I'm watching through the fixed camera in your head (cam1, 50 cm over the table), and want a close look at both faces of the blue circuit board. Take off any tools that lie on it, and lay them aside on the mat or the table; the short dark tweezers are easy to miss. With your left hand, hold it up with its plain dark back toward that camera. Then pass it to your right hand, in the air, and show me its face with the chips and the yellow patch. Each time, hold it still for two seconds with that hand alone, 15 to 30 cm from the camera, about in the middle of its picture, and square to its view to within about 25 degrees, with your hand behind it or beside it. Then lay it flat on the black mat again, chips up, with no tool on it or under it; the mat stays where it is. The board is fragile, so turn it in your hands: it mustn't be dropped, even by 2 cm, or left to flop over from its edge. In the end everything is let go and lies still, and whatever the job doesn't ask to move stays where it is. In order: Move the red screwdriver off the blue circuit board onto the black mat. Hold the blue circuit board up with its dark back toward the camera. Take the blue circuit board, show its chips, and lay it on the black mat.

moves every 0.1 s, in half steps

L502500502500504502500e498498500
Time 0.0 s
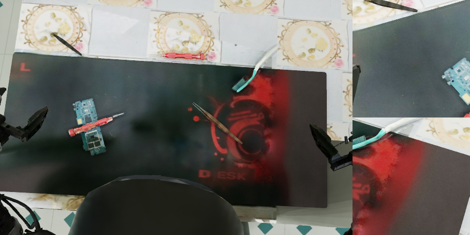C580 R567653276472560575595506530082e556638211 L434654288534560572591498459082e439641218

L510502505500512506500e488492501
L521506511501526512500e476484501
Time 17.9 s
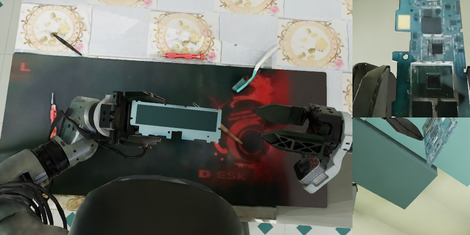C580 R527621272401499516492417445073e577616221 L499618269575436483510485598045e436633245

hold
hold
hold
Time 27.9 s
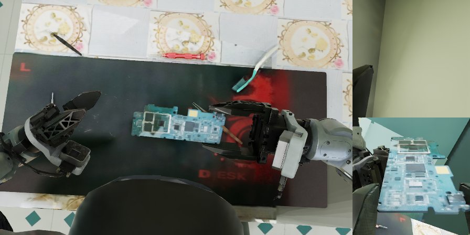C580 R509620266402486512517461590046e577606233 L471634279584462539510582557066e420613236

R504502500474498503500
R502502498488498501500
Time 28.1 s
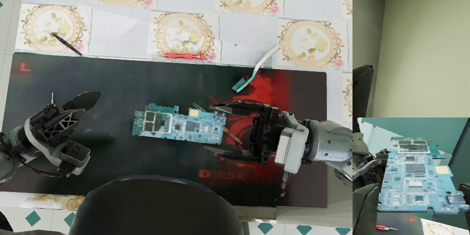C580 R509619266402486513517468593046e577605232 L471634279584462539510582557066e420613236

hold
hold
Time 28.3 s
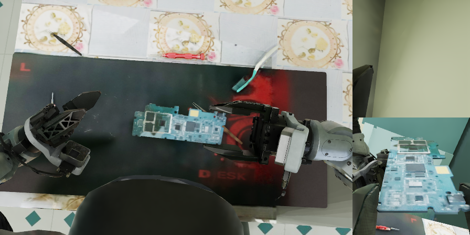C580 R509619266402486513517468593046e577605232 L471634279584463539510582556066e420613236

hold
hold
hold
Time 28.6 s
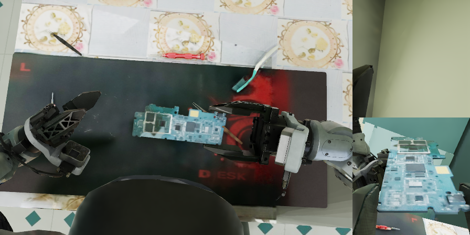C580 R509619266402486513516468593046e577605232 L471634279584463539510582556066e420613236

hold
hold
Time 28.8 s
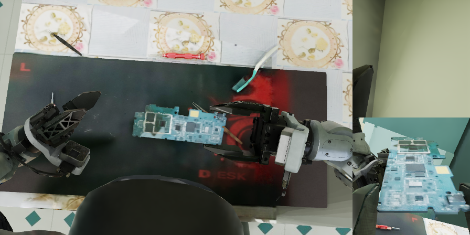C580 R509620266402487513516468593046e578605232 L471634279584463539510582556066e420613236

hold
hold
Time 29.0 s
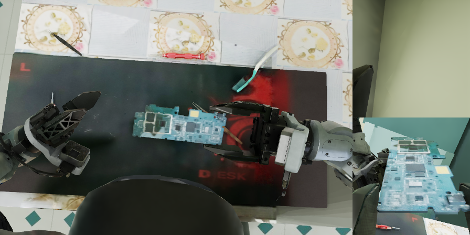C580 R509620266402487513516468593046e578605232 L471634279584463539510582556066e420613236

hold
hold
